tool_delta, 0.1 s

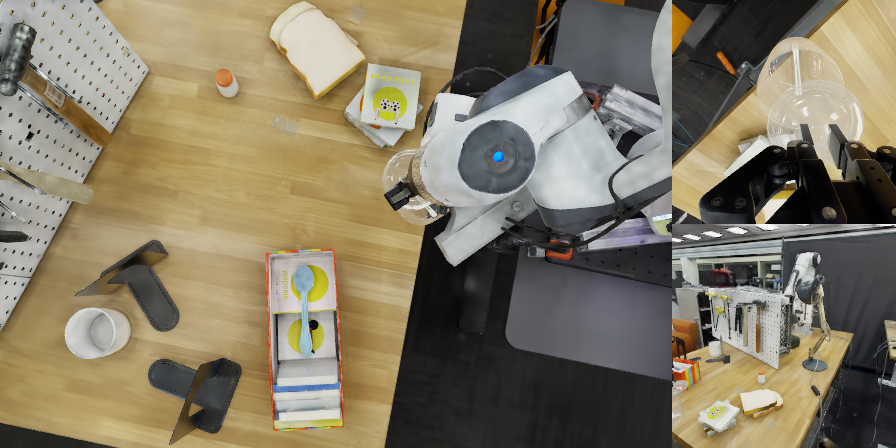R 115 916 187, -9 99 14, -82 0 -57, 20. Camera 1063, 0 99 13, 100 0 0

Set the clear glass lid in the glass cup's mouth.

R510485492500497503480
